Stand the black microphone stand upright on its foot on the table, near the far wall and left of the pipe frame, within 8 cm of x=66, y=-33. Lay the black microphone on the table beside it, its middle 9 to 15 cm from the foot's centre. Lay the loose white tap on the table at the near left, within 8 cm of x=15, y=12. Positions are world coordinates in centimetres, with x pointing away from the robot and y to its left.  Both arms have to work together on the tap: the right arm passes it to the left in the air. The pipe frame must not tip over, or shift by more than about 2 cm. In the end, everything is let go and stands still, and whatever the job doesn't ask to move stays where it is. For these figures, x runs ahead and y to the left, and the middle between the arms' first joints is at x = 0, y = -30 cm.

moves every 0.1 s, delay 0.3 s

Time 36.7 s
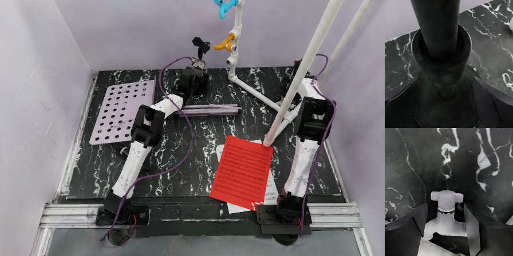C559 R608736435507584553595510472050 L508730462540529587591504458066

L500497501
R500503500500499500493 L500497501
R500505500500499500493 L500497501
R500505500500499500460 L499498501
R498505499500499501460 L500497501
R498504499500499501468 L499498501
R498504498499499501479 L500497501
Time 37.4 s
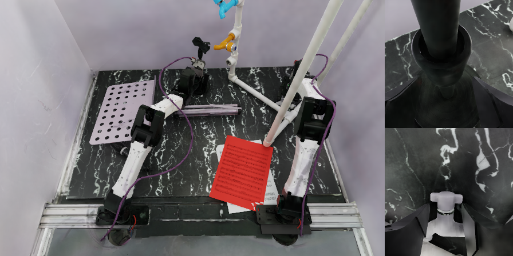C559 R608736435508584553595509471038 L508730462540529587591503458066

R497504498499499501479 L499497501
R497504498499499501479 L500497501
R498504498 L500498501
R498504498 L499497501
R498504498 L500497501
R498504498 L500497501
R498504498 L500497501
R498504498 L500498501
R498504498 L500498501
R498503498 L500498501
R498504498 L500498501
R498504498 L500497501
R499504498 L499497501
R499504498 L500497501
R499504498 L500497501
R499504498 L500498501
R499504498 L500498501
R499503498 L500497501
R498503498 L500498501
R499504498 L500498501
R499503498 L500497501
R499503498 L500497501
R499503498 L500497501
R499503498 L500498501
R499503498 L500498501
R499503498 L500498501
R499503498 L500498501
R501487507504499499490 L498484497502500500500
R503470517509499498490 L496471493504500499500
R506455519511500498490 L493467487504500499500
R509441520514500497490 L492459483505501498500
R511431518515501496490 L493446486508501496500
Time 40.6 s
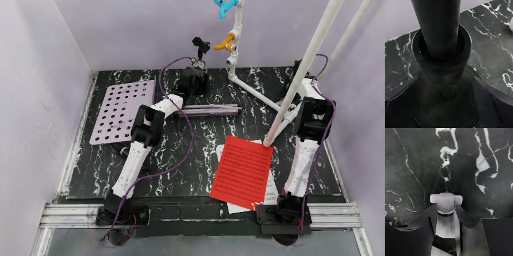C559 R608737436508584554595509471022 L507730462539529587591503458066

R508426505513500498490 L493441487509502495500
R507418494512499500490 L493443487510502494500
R507421493512499500490 L494455490508502495500
R509426497512500499490 L498463494507502496500
